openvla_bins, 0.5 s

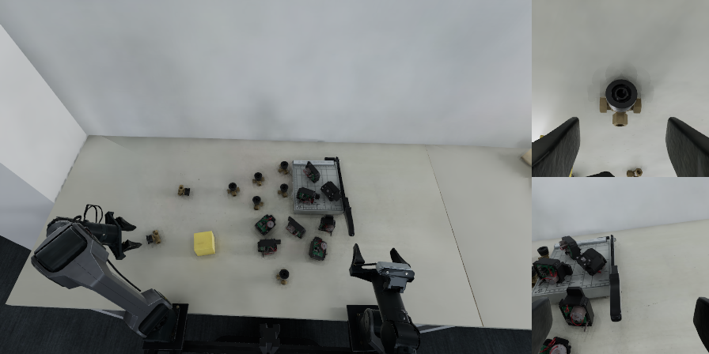R 303 207 803, 4 -65 76, 99 13 7, 99. L -432 196 944, 46 26 85, -47 -74 48, 60. Camera 937, 0 -54 -84

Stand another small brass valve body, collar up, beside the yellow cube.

128 128 128 128 128 128 255 139 141 157 128 128 128 156
